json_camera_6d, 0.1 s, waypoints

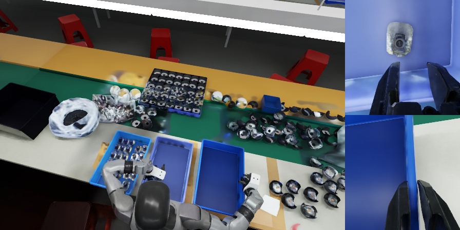R 397 355 990, 4 -26 97, 96 29 4, 11. L -114 367 1030, 13 69 71, -37 70 -61, 30. Camera 1120, 3 -62 -79
{"right": {"position": [0.397, 0.355, 0.990], "rotation": [0.289, -0.922, -0.258, 0.956, 0.290, 0.036], "gripper": 0.011}, "left": {"position": [-0.114, 0.367, 1.030], "rotation": [0.920, 0.187, -0.345, -0.372, 0.699, -0.612], "gripper": 0.030}}

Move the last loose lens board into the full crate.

{"right": {"position": [0.397, 0.355, 0.990], "rotation": [0.280, -0.926, -0.254, 0.959, 0.283, 0.026], "gripper": 0.000}, "left": {"position": [-0.099, 0.364, 1.034], "rotation": [0.915, 0.193, -0.356, -0.380, 0.713, -0.590], "gripper": 0.030}}
